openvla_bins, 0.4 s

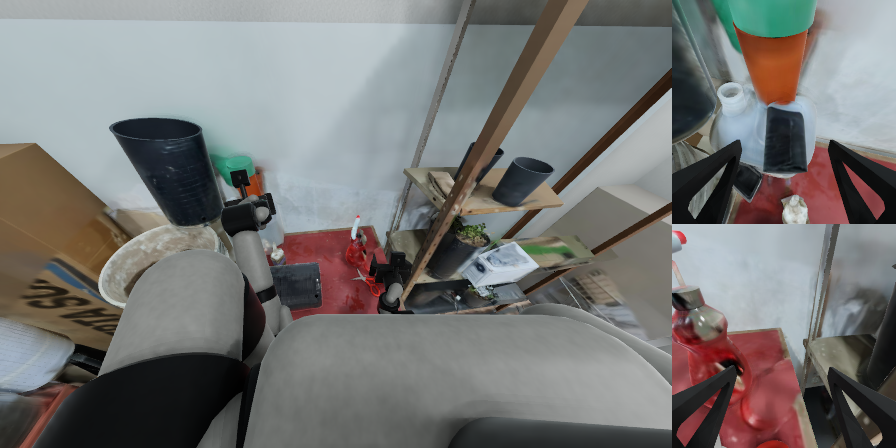R 186 121 685, 4 -59 80, 100 4 -3, 89. L -270 -60 619, -29 -21 93, 94 -25 24, 84. Base. Camera 690, 1 -69 -72

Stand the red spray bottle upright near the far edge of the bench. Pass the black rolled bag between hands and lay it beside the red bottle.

116 130 132 127 101 101 252 128 128 128 128 128 128 239 128 128 128
